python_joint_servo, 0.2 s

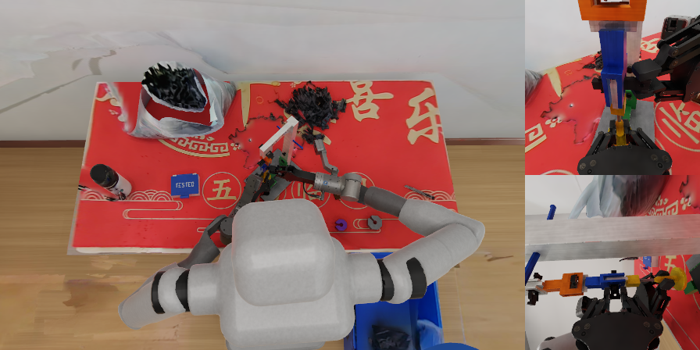R joints 33 57 -77 -101 129 20 29, 354 -5 187, 29 96 -2, 1 -3 -100, 17. L joints 11 35 45 -118 -22 14 20, 367 17 100, 81 -49 -33, -52 -86 0, 12. Camera 0 44 1200, 32 -1 -95, -5 -100 0
right.servo_j([0.575, 0.994, -1.339, -1.768, 2.256, 0.341, 0.502])
right.gripper.move(0.017)
left.servo_j([0.188, 0.608, 0.792, -2.068, -0.391, 0.237, 0.355])
left.gripper.move(0.012)

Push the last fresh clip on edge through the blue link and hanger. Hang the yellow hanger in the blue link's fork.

right.servo_j([0.570, 0.993, -1.334, -1.767, 2.254, 0.342, 0.501])
right.gripper.move(0.000)
left.gripper.move(0.000)
